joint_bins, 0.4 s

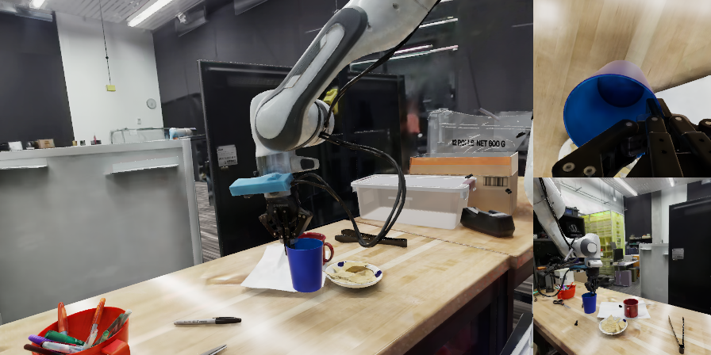R joints 0 -1 11 -137 -2 130 87, 455 84 124, -12 -2 -99, 96 24 -12, 4. Camera -33 546 373, 76 -64 -13, -65 -76 -7

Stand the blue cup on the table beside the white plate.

128 136 128 125 124 139 131 0
